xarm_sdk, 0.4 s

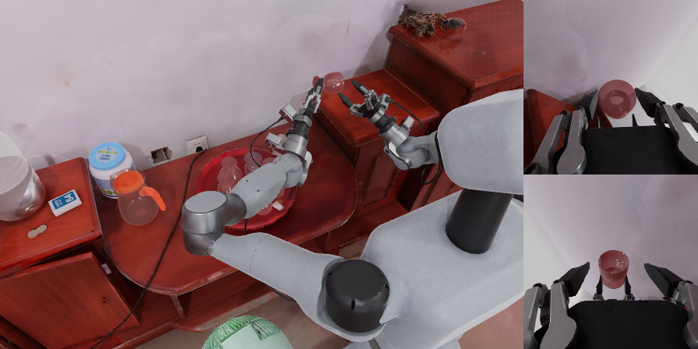R 614 -189 349, 77 46 44, 51 -3 -86, 95. L 639 -102 366, 61 -69 39, -52 3 86, 65. Camera -151 453 1053, 59 -27 -76, -42 -91 0
right.set_servo_cartesian([614.1, -189.5, 349.5, -62.9, -15.1, -66.7])
right.set_gripper_position(803)
left.set_servo_cartesian([639.5, -101.6, 366.4, 65.5, -19.8, 50.4])
left.set_gripper_position(553)

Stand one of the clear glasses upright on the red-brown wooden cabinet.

right.set_servo_cartesian([636.6, -150.7, 364.1, -62.6, -14.8, -66.4])
right.set_gripper_position(611)
left.set_servo_cartesian([639.5, -101.6, 366.4, 65.4, -19.8, 50.4])
left.set_gripper_position(411)
